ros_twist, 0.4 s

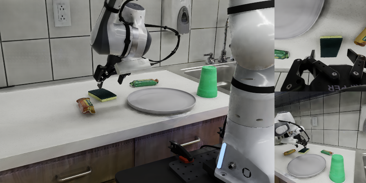R 549 157 61, 46 8 -88, -18 98 -1, 88. Camera -455 546 402, 84 -43 -32, -45 -89 0

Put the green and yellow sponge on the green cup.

twist: {linear: {x: 0.000, y: 0.002, z: 0.000}, angular: {x: 0.00, y: 0.00, z: 0.00}}
gripper: {position: 0.088}
